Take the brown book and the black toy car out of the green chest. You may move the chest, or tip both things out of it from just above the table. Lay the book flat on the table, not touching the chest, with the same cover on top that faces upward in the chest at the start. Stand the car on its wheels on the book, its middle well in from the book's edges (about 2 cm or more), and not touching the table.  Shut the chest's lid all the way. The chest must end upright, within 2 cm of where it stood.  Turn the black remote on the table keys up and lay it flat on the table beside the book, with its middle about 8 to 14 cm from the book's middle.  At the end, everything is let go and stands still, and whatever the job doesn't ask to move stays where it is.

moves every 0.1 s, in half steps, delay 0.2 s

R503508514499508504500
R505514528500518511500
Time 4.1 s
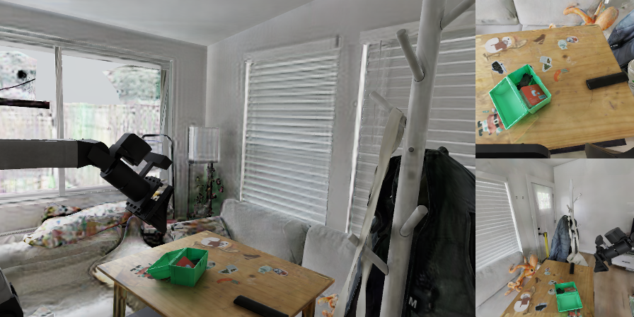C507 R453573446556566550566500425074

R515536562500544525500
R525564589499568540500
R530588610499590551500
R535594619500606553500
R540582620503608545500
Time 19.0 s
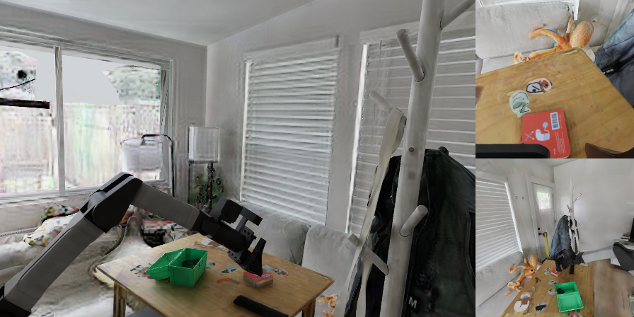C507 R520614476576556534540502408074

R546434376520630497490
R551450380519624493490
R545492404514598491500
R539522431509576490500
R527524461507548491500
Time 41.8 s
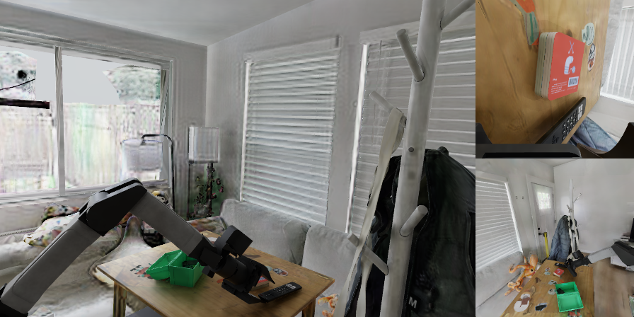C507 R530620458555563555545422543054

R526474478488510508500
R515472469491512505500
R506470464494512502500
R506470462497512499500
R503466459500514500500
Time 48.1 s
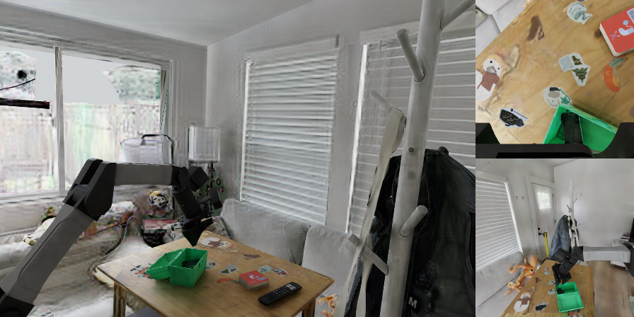C507 R470603499540586532519527405046

R502514493
hold
hold
hold
R501504496498498501500
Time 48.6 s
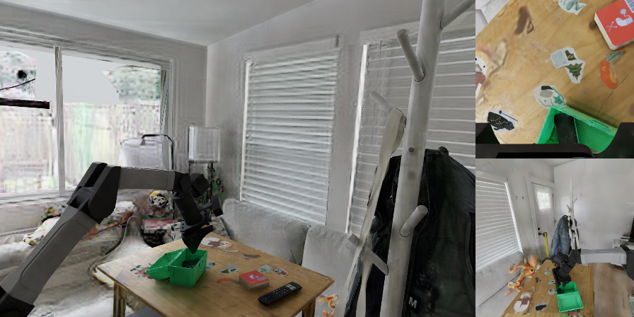C507 R470608498538588528516523404046

R502510493497498503500
R502518493496496506500
R502524493496496506500
R503530497496496506500
R503530497496496506500
R503532497496496506500
R504532499496496506500
R504530499496496506500
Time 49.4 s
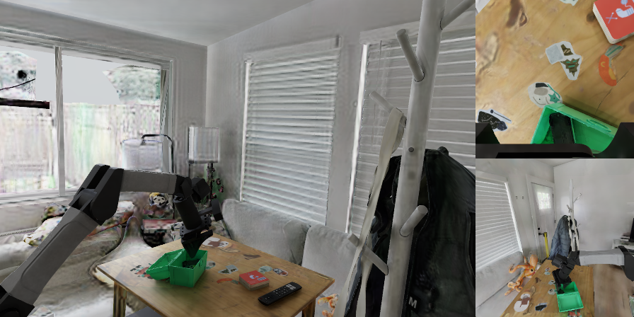C507 R469613497536590525516520403046

R504530499496496506500
R504526501498496505500
R507522502499496504500
R505520502499496504500
R507518502
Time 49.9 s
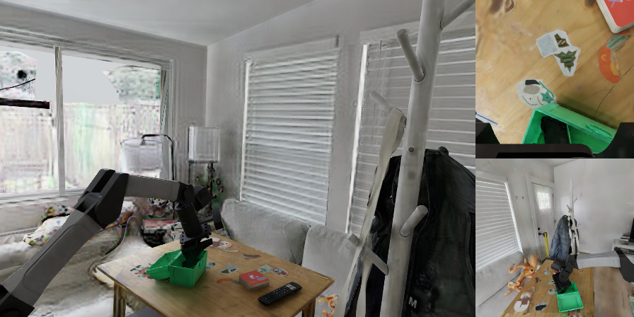C507 R468620496533592521515517403046

R508510504
R508504504
R508502504
R508502504
R508502504
R508502504
R508502504
R507500502
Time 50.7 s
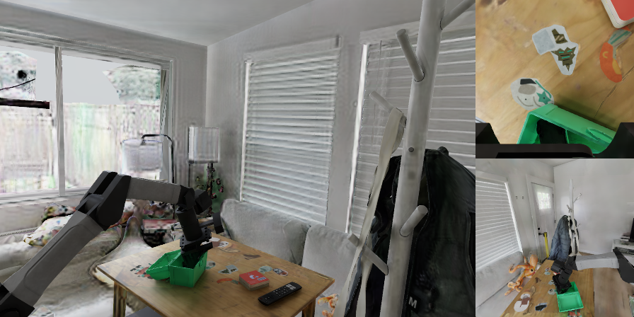C507 R468622496531593520515515402046

R505500502
hold
R501496502
hold
hold
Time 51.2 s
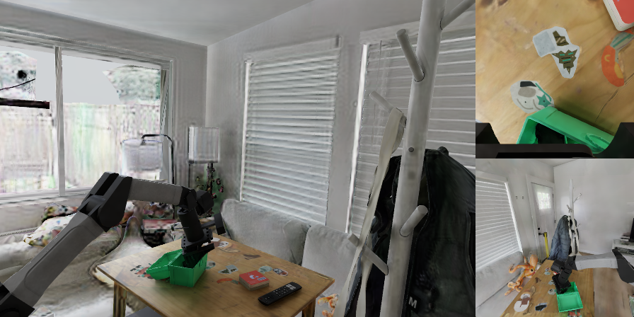C507 R469623496531593521516516403046

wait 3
R498498501498500501495
R501498502500500500495
R498500501498500501493
R494506496496500501493
R496506495496500501493
R497506497498500501493
R497506497498500501495
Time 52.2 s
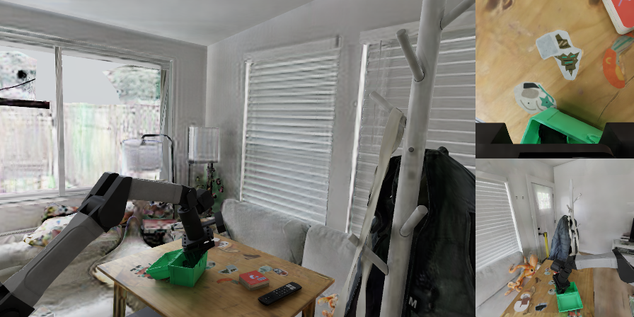C507 R470622497531593521516517403033

R497506497498500501493
R497506497498500501507
R497506497
R495506498
R495506498
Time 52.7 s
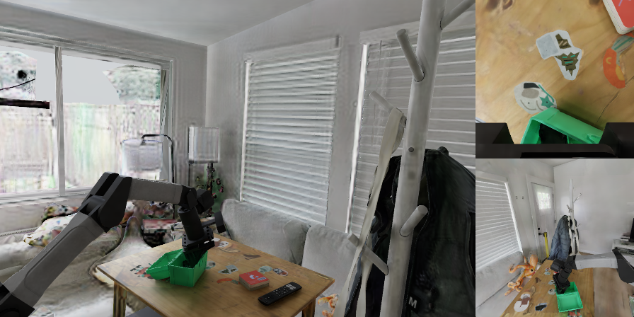C507 R470622497531593521516517403032

R495506498
R495506498
R495506498
R497506497
R497506497
R497506497
R497504497
R497504497
R497504497
R499504496
R499504496
R499490496500500500490
R497478499504500499490
R499458498507500495490
R499440498508500493490
R503420501511500490490
R506402506517500488490
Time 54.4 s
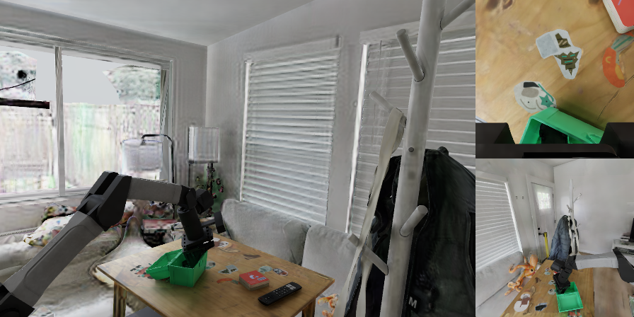C507 R469622496531592522516517403031

R510364509523500481490
R511332513528500477490
R515316495533512474490
R517316477536524475490
R526358428532554482490
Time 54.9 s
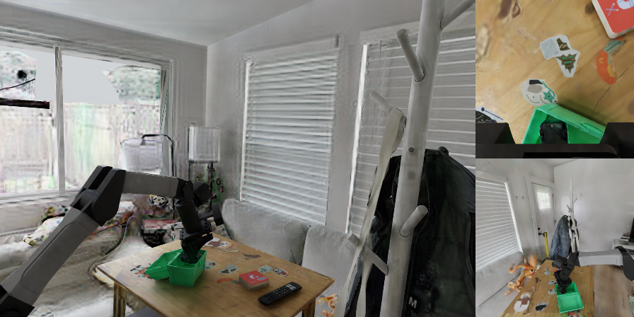C507 R468613496534591525517520404031

R541402386528582490490
R553440350525604498490
R558456340525616500490
R557454342527618497490
R557448347528618495490
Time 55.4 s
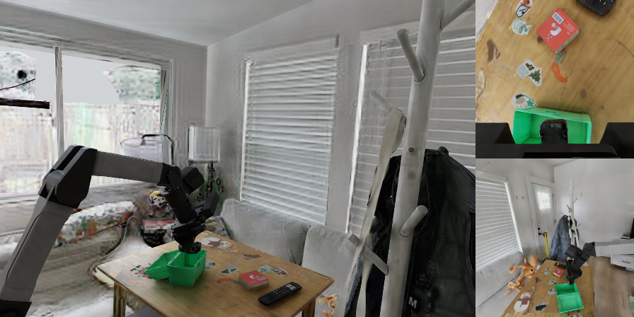C507 R470601476545587519481530406031

R552456365525608493490
R546472378520598495490
R534514422507570502490
R526548459498544507490
R521556488494524508490
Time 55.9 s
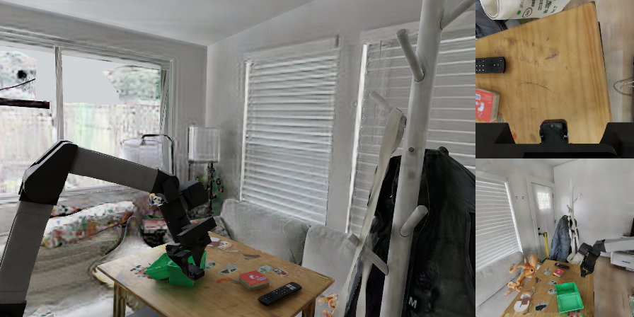C507 R476604448542590492426530440031

R516566492491514512490
R515542495494510506490
R517520494496508501490
R520506495497506497490
R520504495497506497490
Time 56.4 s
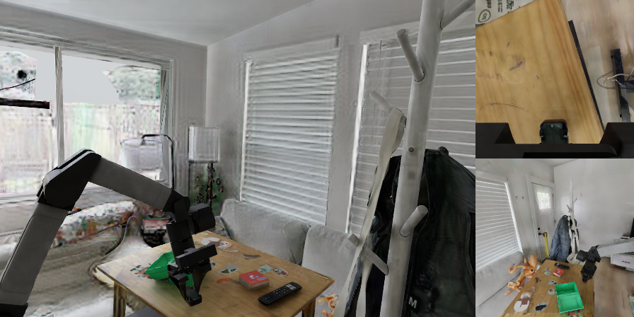C507 R476618444531593482416518448031

R520504495497506497490
R518504496499506496490
R520502497499506496490
R518504496497504497490
R518504498
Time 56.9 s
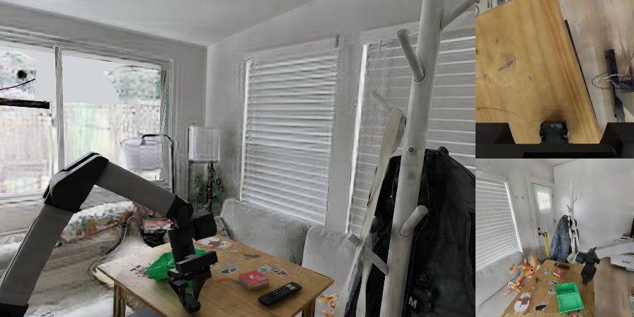C507 R475622444528594480415514448031

R518504498
R518504498
R518504498
R518504498
R516504497
R516504497
R516504497
R516504497
R512504498
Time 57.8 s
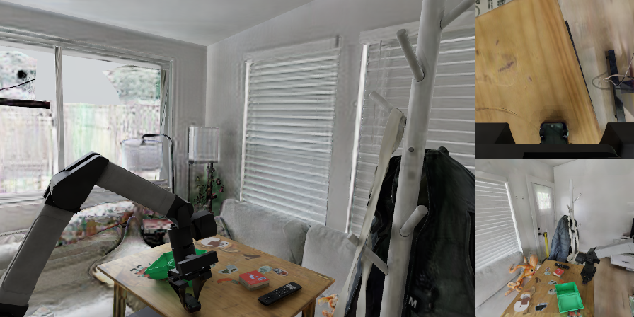C507 R475622444528594479415514448031

R512504498
R512502498
R510502499
R510502499
R510504499
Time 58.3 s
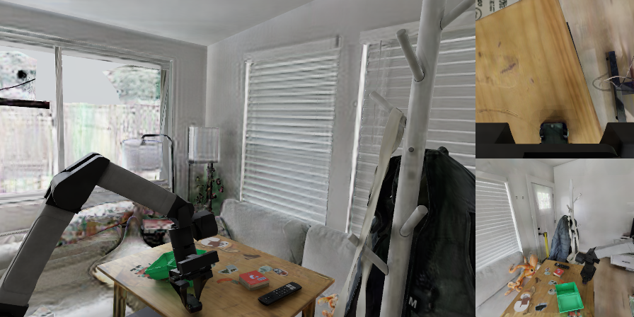C507 R476622444529593479415514449031

R510502499
R508502499
R508502499
R508502499
R508502497
R508502499
R508502499
R508502497
R506504498
R506502498
R506502498
R506502498
R506502498
R506502498
R506502498
R506502498
R506502498
R506502498503502501516
R506502498502502499516
R506502498502502499512
R508484504
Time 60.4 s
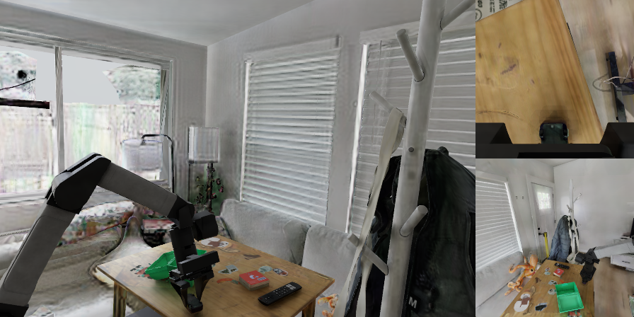C507 R476624443528593477415513449041

R508480506505502496500
R508480506505502496500
R508480506504502494500
R509462507507502491500
R512444509510502486500
R514416510513488483528
R515392512514474480528
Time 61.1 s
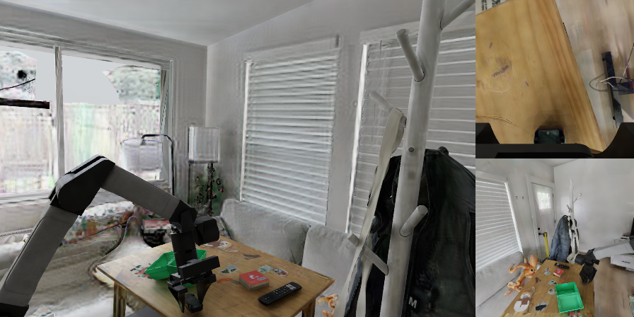C507 R476625443527594477414512450046

R512404511510440492515
R506428511501410504500
R501456510491380516500
R493472511485360524500
R491494512480350528500
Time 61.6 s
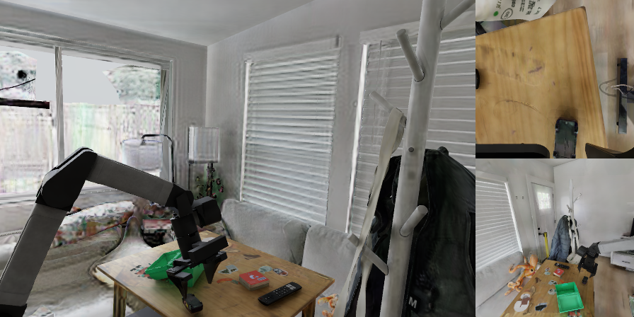C507 R480612443535593490429518432074

R488514508480346533500
R487518505481356530500
R496514506485366524500
R499510504491388518500
R501510508495404515500
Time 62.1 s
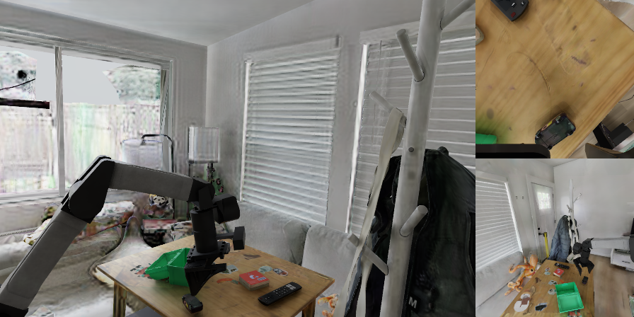C507 R479610442516599501502500400074

R496518508496432514500
R497526510496454512500
R497522510498470507500
R496512512499480504500
R496504512501486502500
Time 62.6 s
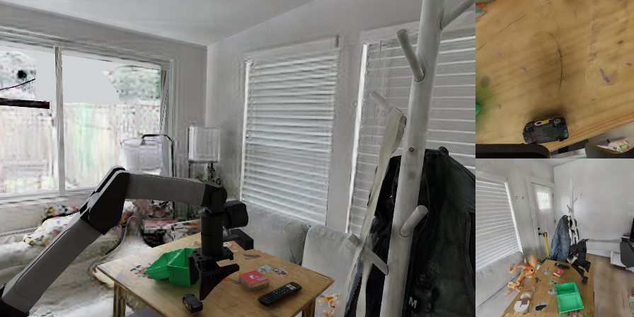C507 R480613440505600501543499410074

R495502515501488502500
R495502515501490502500
R495502515501490502500
R494504513501492502500
R494504508
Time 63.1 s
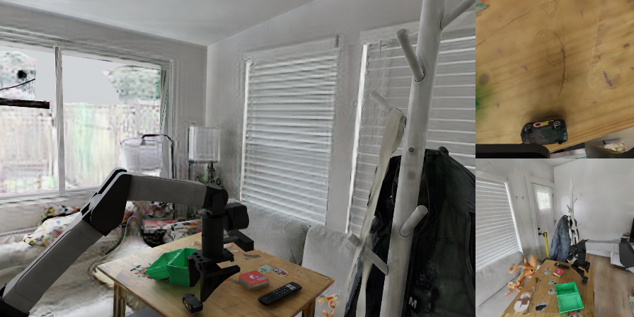C507 R480614440505600501547499412074

R497502503
hold
hold
hold
hold
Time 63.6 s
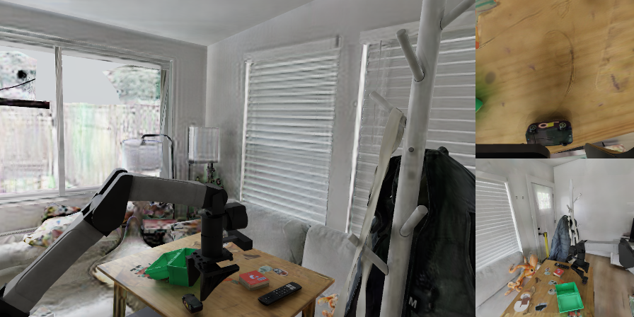C507 R480614442504600502550499414074

R497506503498494501500
R492514507497488503500
R488524508495484504500
R486532509494484506500
R488538502493488509500
R490548495491494512500
R493544492491498510500
R495536491492498507500
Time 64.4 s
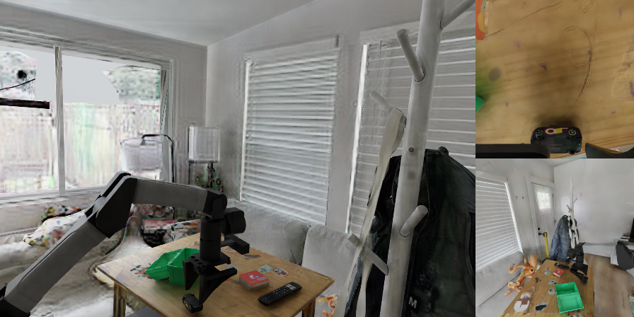C507 R478619444500600499557500418074

R498518494
R501506496
hold
hold
R501502497499500498495
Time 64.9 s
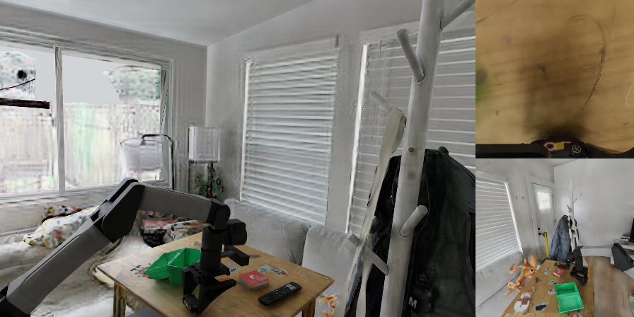C507 R477624443495600497558500419074

R502502499499500498495
R499500496498500501492
R499500498498500501492
R499500498500500500492
R500502500500500500492
R497500499498500501495
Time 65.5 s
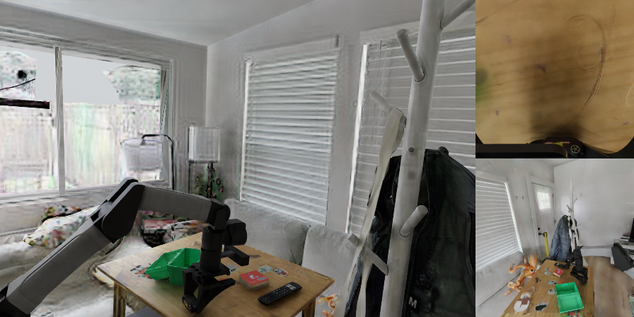C507 R477624443495600497558500419063

R497500499498500501495
R499502498500500500506
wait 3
R502482499502500495500
R503464501506500492500
R508446504520502467500
R515428505535504443500
R513424502551506421500
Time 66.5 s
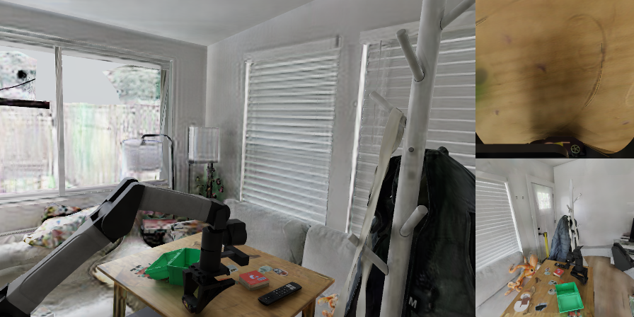C507 R477624443498600498558500419062

R502430493557506414500
R491448486559508414500
R481470483556508419500
R478492478551508433500
R477506476546508444500
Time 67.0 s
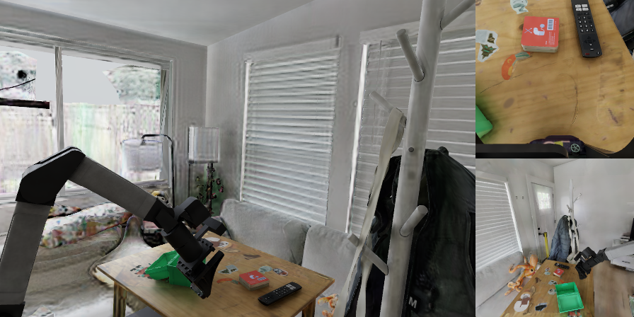C507 R483615447559573535556495417062

R482514479537506455500
R484518478530506466500
R489540481517504488500
R486566479505504507500
R490558482500504511500
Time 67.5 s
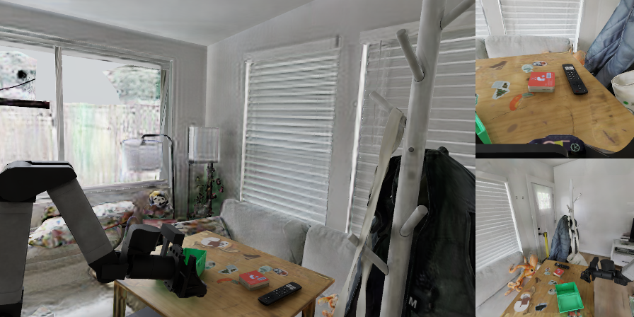C507 R482614446583526550552497415062

R495538487501504508500
R499518490502502506500
R501506491
R502500493
R502500493
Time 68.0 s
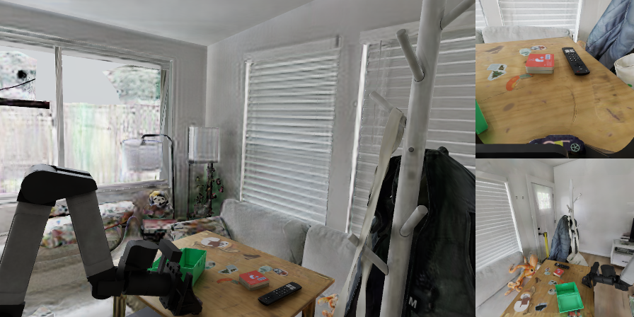C507 R480623444582531549552497415062

R501500491
R502500493
R502500493
R501500496
hold
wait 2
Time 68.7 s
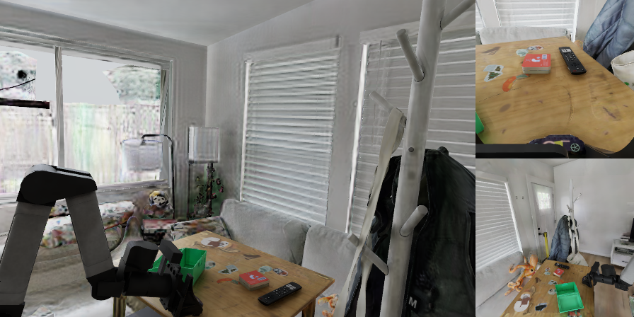C507 R480623443582531548550499414062

hold
R498500501500500500514
R498498501500500500512
R498498501500500500508
hold
hold
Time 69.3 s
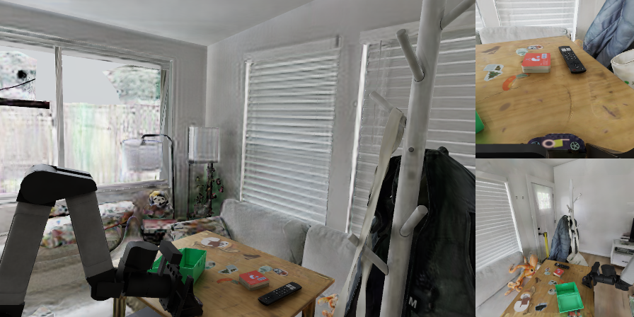C507 R480624443582531548550499414075

hold
R501496502
R503480503502500495500
R506464504506500492500
R506456506493500511500
R506452506481500532500
R522436514472500546500
